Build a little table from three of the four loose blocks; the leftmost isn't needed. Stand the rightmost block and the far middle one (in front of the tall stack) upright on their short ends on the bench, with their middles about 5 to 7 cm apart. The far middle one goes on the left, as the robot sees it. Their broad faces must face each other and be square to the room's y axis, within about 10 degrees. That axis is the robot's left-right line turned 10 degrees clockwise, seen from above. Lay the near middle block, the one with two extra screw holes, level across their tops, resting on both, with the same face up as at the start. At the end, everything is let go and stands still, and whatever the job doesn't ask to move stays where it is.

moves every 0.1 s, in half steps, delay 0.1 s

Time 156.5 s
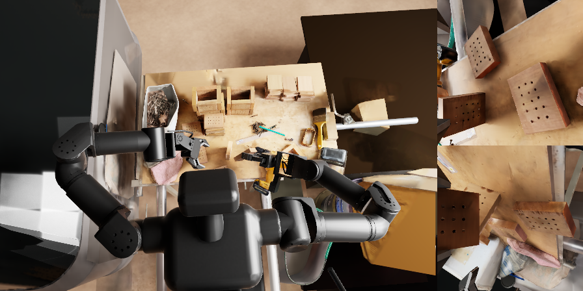C572 R523792333416544531447422467066e619725262 L482786328555583489520500598088e383700306

R491498519551444458490
R489498519551444460490
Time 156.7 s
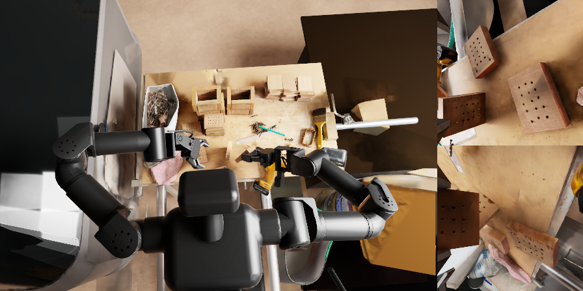C572 R523793334418553523445439443066e618728265 L482786328555583489520500598088e383700306

R485500517552444462490
R485506515550444463490
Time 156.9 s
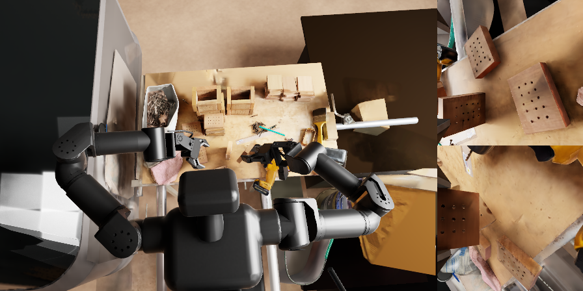C572 R523794335423561517451459423066e616730268 L482786328555583489520500598088e383700306

R483512513548444463490
R483526511538456469490
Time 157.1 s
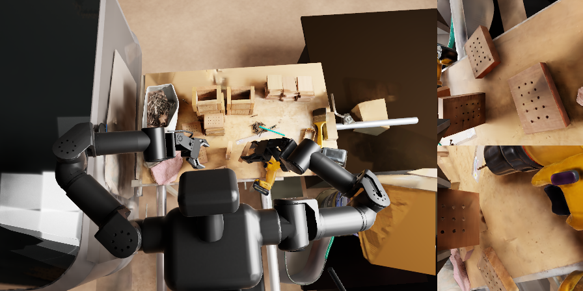C572 R523796337429570513464481409066e614732272 L482786328555583489520500598088e383700306

R480536507529466478490
R486538501513482489490
